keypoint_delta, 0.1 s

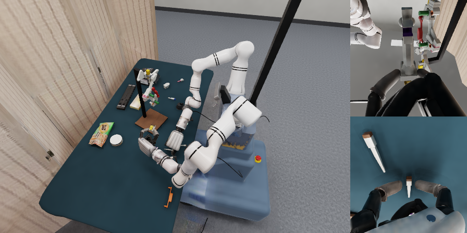R -17 1037 610, -27 96 6, -19 0 -98, 21, tips 14 95 117, 4 118 149, -8 77 94, -25 82 78, -43 76 77. L -127 831 608, 21 -36 91, -96 8 25, 24, tips 19 95 116, 44 117 141, 34 76 79, 51 74 70, 61 81 51. Camera 1053, 0 76 64, 100 0 0

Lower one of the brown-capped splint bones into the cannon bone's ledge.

R499510501498500495499500504t500500500i500500500l500500500 L500500500523498494477502506t500500500i500500500m500500500
